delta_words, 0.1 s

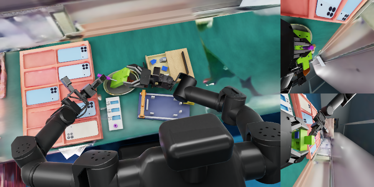R -70 1019 365, -98 -2 18, 18 0 98, 76. L -190 1051 358, 64 18 74, 46 -87 -18, 15. Camera 1175, 0 97 26, 100 0 0

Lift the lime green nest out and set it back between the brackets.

R right 0 tipaway 0 close 13 L right 12 down 6 near 4 tipaway 0 close 15
